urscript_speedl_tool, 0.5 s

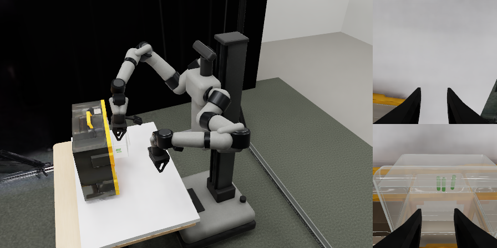R -328 936 1259, -13 99 -4, 27 0 -96, 33. L -118 962 1062, -1 100 -1, 43 -1 -90, 27. Base. Camera 1137, 0 56 83, 100 0 0

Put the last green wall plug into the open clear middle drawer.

speedl(in_tool([0.045, 0.011, -0.094, -0.01, -0.05, -0.04]), a=5) # right
rq_move(159) # right
speedl(in_tool([0.000, 0.000, 0.000, 0.00, 0.00, 0.00]), a=5) # left
rq_move(175) # left
set_base([0.000, 0.000, 0.000])
